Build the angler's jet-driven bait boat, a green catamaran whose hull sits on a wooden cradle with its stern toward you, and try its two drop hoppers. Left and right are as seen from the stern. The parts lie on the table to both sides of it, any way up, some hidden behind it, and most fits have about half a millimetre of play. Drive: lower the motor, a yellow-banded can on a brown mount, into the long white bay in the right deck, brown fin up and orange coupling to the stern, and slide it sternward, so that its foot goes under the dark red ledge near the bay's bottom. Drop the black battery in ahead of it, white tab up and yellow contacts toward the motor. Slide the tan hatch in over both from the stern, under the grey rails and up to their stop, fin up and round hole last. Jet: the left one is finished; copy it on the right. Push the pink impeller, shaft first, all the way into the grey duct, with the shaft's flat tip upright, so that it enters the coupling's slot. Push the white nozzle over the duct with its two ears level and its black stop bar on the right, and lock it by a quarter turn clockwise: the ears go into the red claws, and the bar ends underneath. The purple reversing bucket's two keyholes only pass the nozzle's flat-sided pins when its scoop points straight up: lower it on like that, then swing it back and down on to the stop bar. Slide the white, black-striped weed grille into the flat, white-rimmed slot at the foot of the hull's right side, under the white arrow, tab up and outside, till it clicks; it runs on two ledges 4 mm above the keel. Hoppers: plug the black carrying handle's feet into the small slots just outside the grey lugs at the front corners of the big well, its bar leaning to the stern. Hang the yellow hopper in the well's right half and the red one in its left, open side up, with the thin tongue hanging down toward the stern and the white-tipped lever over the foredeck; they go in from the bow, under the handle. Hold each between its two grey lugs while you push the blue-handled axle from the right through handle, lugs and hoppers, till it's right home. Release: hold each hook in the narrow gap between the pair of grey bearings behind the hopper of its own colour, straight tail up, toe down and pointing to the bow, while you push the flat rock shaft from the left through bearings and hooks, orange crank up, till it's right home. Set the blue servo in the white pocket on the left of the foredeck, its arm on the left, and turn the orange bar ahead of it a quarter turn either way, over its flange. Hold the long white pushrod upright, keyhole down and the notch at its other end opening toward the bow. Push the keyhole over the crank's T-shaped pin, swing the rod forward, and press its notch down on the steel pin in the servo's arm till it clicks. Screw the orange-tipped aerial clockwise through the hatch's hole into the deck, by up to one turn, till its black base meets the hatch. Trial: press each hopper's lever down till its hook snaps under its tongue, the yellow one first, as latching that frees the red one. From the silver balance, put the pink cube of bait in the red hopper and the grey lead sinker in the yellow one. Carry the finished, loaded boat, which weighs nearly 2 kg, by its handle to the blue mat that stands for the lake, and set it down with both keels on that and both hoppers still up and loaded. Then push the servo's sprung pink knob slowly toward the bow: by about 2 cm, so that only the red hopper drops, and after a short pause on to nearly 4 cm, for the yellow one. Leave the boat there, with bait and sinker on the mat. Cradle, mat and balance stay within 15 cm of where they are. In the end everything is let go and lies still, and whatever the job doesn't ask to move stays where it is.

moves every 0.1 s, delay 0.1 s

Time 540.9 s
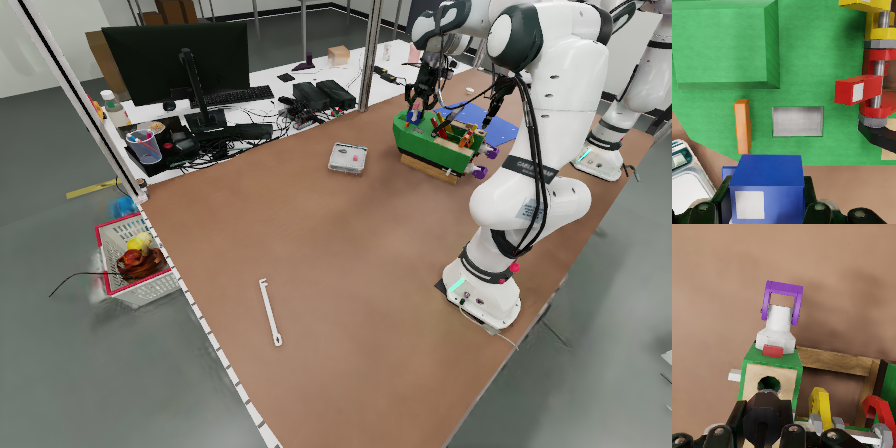C547 R662638523499600500457500410028e774528542 L587634519492599491581501441048e604536409

L527498508
L521498507
L513501505
L506504504
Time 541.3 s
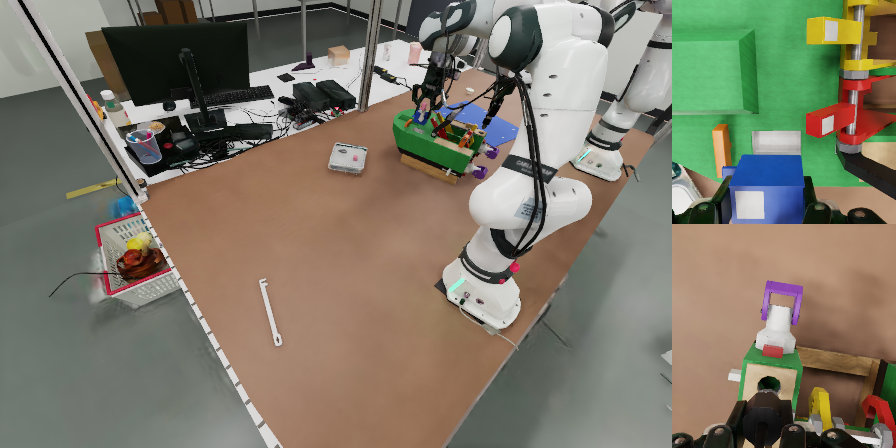C547 R662638523499600500457500410028e774528542 L594635520492599491581501441048e605537410

L503506504
L502507504
L502507505
L502507505
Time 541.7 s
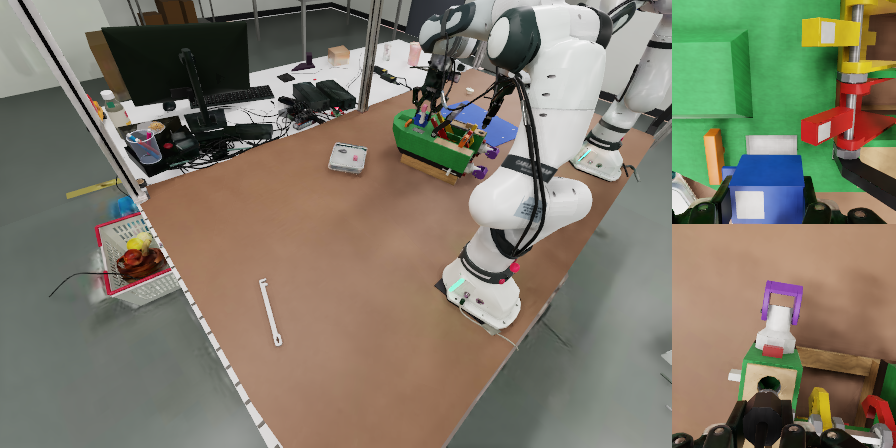C547 R662638523499600500457500410028e774528542 L594637520492599490581500441048e605537411

L502506506
L502504507
L502501507
L502499506
